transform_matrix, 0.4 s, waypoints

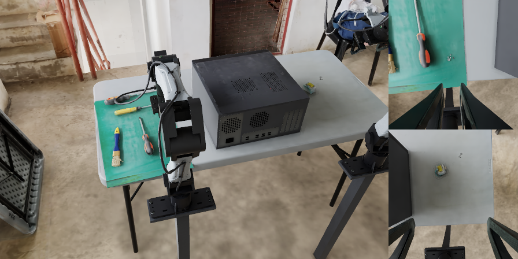R 275 -394 302, 44 -1 -90, -3 -100 -1, 98. L 229 331 176, 23 -6 -97, 0 -100 6, 25. Camera -595 449 906, 70 -17 -69, -24 -97 0
right matrix: 0.899 -0.029 0.436 0.275 -0.029 -1.000 -0.008 -0.394 0.436 -0.006 -0.900 0.302; gripper: 0.098
left matrix: 0.973 -0.004 0.232 0.229 0.009 -0.998 -0.057 0.331 0.232 0.058 -0.971 0.176; gripper: 0.025

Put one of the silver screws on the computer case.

left matrix: 1.000 0.022 0.006 0.223 0.022 -1.000 -0.004 0.325 0.005 0.005 -1.000 0.058; gripper: 0.024
